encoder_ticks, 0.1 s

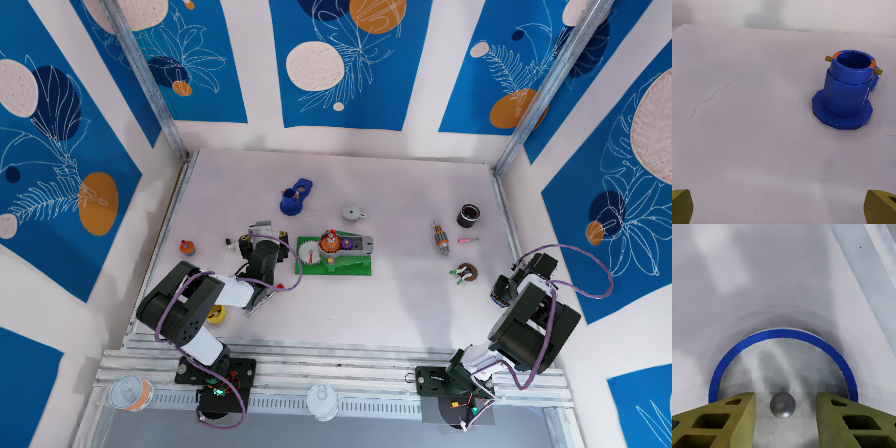R joints -39 86 41 -25 -4 -8, 240 -490 19, 30 -16 -94, -50 -86 -1, 27. L joints -27 90 23 44 -34 -14, 367 226 92, 93 15 -34, 16 -99 -1, 81. Camera -165 18 991, 55 0 -84, 4 -100 3
1602,3030,2514,1767,2000,1961,27,1746,3068,2304,2546,1664,1889,81

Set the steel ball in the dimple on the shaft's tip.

1602,3030,2514,1767,2000,1961,5,1746,3068,2304,2546,1664,1889,81
